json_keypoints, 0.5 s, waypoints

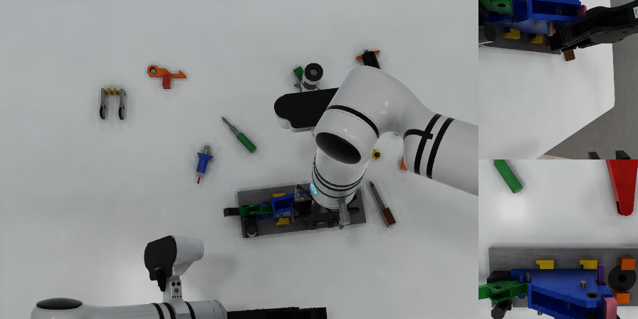R 286 -67 54, -16 -2 -99, 7 -100 1, 20. L 153 -33 115, 1 -87 -50, 0 -50 87, 21. Camera 168 60 929, 24 -1 -97, -6 -100 0
{"right": {"points": [304.8, -64.6, 172.7, 284.1, -47.4, 54.0, 287.1, -86.9, 54.4]}, "left": {"points": [152.5, 71.0, 174.9, 153.2, -43.1, 132.6, 153.0, -22.6, 97.1]}}

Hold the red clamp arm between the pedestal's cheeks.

{"right": {"points": [324.0, -66.5, 242.8, 310.2, -32.7, 123.1, 315.2, -103.6, 123.6]}, "left": {"points": [152.4, 71.0, 175.0, 153.1, -43.1, 132.6, 152.9, -22.6, 97.2]}}
